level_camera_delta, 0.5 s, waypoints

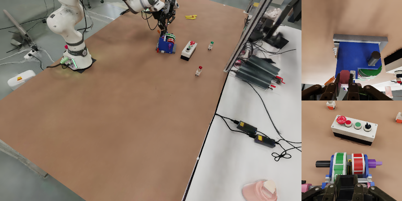R 159 696 1204, 52 85 -11, -18 -2 -98, 28. L 169 719 1308, -12 63 -77, 99 2 -14, 17. Camera 863, 5 80 60, 100 -6 0

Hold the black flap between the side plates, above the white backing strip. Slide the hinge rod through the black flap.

R499500502500499500472 L499499496500500501484
